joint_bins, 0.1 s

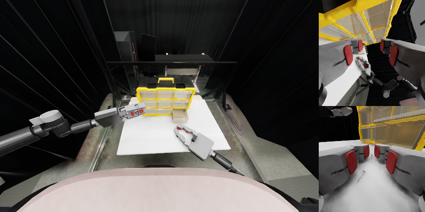R joints -121 91 -100 79 -56 47 -147, 414 -138 24, 69 72 -9, 72 -69 0, 22. L joints -103 -38 136 -109 -149 22 33, 459 98 216, 43 -90 -8, -24 -20 95, 61. Torso joints 17. Base. Camera 78 -1 672, 66 -1 -75, -1 -100 0

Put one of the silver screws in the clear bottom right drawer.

128 128 128 127 128 129 127 52 128 128 128 128 128 128 128 145 128 128 128 128
